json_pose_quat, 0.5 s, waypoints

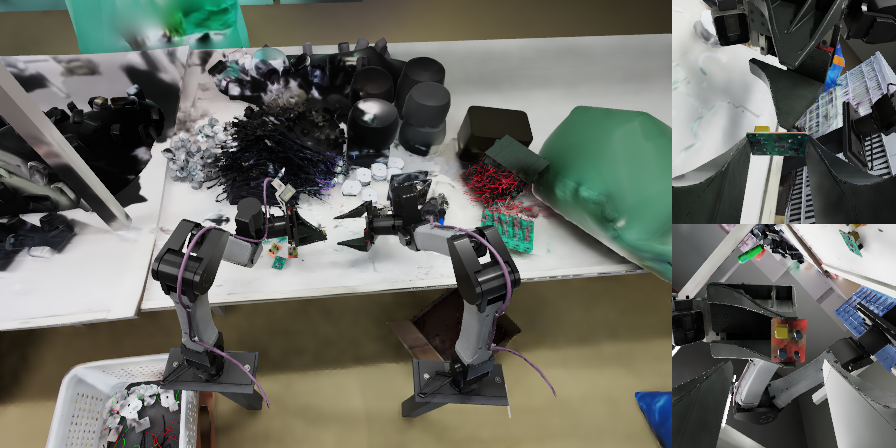R 342 5 144, 12 94 -33, -67 -17 -72, 68. L 329 60 140, 26 -97 -4, -67 -21 71, 40. Camera -173 14 1003, 53 0 -85, 4 -100 2
{"right": {"position": [0.342, 0.005, 0.144], "rotation": [0.554, -0.748, 0.327, 0.162], "gripper": 0.068}, "left": {"position": [0.329, 0.060, 0.140], "rotation": [0.601, 0.698, -0.185, 0.342], "gripper": 0.040}}

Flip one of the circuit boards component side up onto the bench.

{"right": {"position": [0.337, 0.008, 0.137], "rotation": [0.549, -0.747, 0.329, 0.177], "gripper": 0.067}, "left": {"position": [0.329, 0.059, 0.140], "gripper": 0.030}}
